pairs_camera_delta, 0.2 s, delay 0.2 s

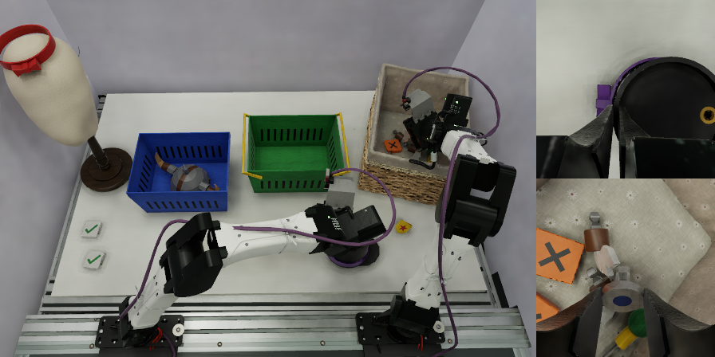R 440 -125 1084, -10 -27 96, 84 -53 -6, 35. L 157 124 920, 13 -21 97, 99 8 -12, 5. Camera 941, 0 -53 -85

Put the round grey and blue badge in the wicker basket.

R: position x=+5 y=+0 z=+20 rotation rx=+1.7 ry=+3.5 rz=+0.2 grip=-35 | L: position x=-9 y=+2 z=+7 rotation rx=+2.8 ry=-3.0 rz=+0.1 grip=-5
